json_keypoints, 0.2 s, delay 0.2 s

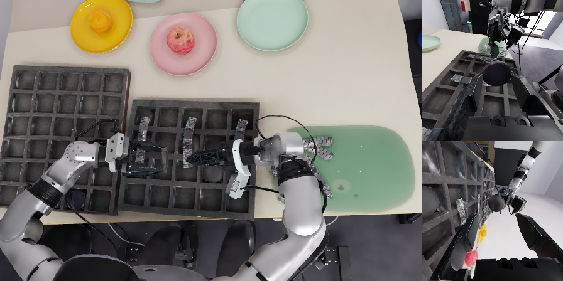R 271 -54 136, -9 97 -21, -13 20 97, 64. L 276 36 125, -1 -96 -28, -99 -4 16, 47. Camera 147 -203 867, 22 16 -96, 2 -99 -16
{"right": {"points": [280.9, -170.8, 161.9, 276.0, -62.6, 95.2, 265.1, -45.5, 176.9]}, "left": {"points": [276.5, 151.6, 158.3, 242.4, 35.2, 129.8, 308.6, 37.6, 119.3]}}

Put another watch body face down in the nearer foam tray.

{"right": {"points": [284.4, -170.3, 152.1, 274.7, -56.2, 96.6, 270.4, -47.1, 180.9]}, "left": {"points": [275.9, 137.0, 155.4, 246.5, 18.0, 142.0, 303.3, 18.0, 138.0]}}
